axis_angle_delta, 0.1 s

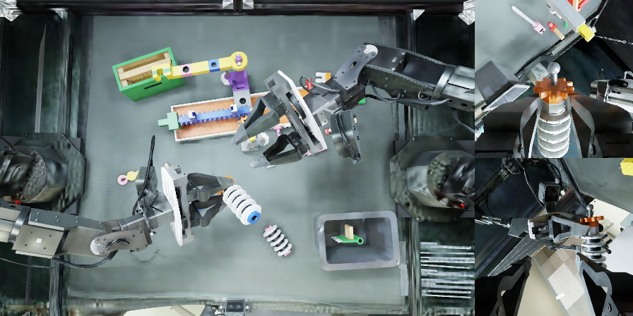R 37 -21 272, -61 78 -14, -51 -51 -69, 56. L -26 10 197, 35 -83 -43, 77 0 64, 22. Camera -5 -7 717, 7 1 -100, 1 -100 0

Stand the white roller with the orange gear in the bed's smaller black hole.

right position: -1.7 -1.7 -1.2; rotation: 0.28 -0.33 0.90 10.9; gripper: 5.6
left position: 0.0 0.0 0.3; rotation: -0.99 -0.07 -0.09 0.4; gripper: 0.0
